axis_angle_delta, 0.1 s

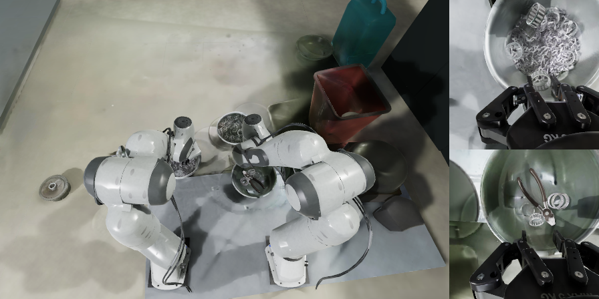R 397 -134 110, -7 -9 -99, -13 99 -8, 49. L 431 196 90, 3 7 -100, 99 -16 1, 36. Camera -157 24 1217, 50 -1 -87, -2 -100 0

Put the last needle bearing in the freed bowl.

right position: -0.2 0.1 0.7; rotation: 0.44 0.89 -0.10 0.3; gripper: 4.9
left position: 0.0 0.0 0.0; gripper: 0.0
